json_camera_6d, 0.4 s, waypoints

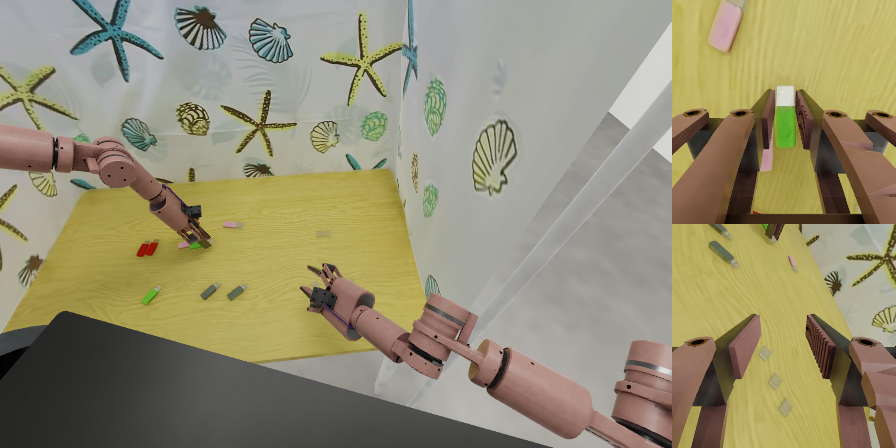R -58 123 707, -53 -20 82, 33 -94 -2, 41. L -359 44 876, 23 56 80, 32 73 -60, 19. Base. Head 15 50. Camera 728, 0 -64 -77
{"right": {"position": [-0.058, 0.123, 0.707], "rotation": [-0.781, -0.263, -0.566, 0.329, -0.944, -0.016], "gripper": 0.041}, "left": {"position": [-0.359, 0.044, 0.876], "rotation": [0.917, -0.399, 0.012, 0.325, 0.727, -0.604], "gripper": 0.019}, "base": [0.000, 0.000, 0.000], "head": [0.261, 0.872]}

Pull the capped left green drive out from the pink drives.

{"right": {"position": [-0.057, 0.123, 0.708], "rotation": [-0.781, -0.263, -0.566, 0.329, -0.944, -0.016], "gripper": 0.042}, "left": {"position": [-0.297, 0.036, 0.865], "rotation": [0.914, -0.404, 0.015, 0.328, 0.719, -0.613], "gripper": 0.013}, "base": [0.000, 0.000, 0.004], "head": [0.261, 0.870]}
